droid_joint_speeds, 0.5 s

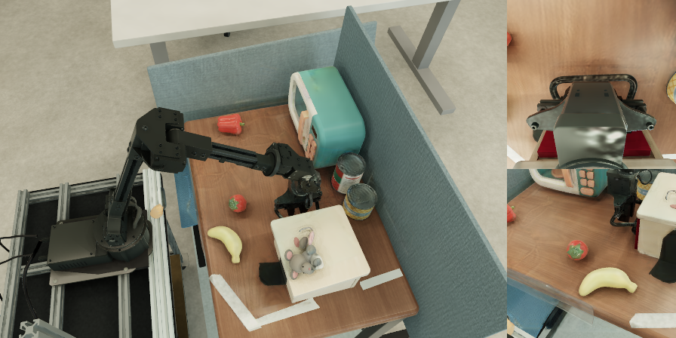R joints -1 25 4 4 61 -96, 367 -5 37, 0 0 -100, 100 5 0, 21. Camera 205 -381 801, 10 54 -83, 98 -17 0

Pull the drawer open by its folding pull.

[0.41, 0.01, -0.01, 0.00, -0.02, 0.40, 0.64]
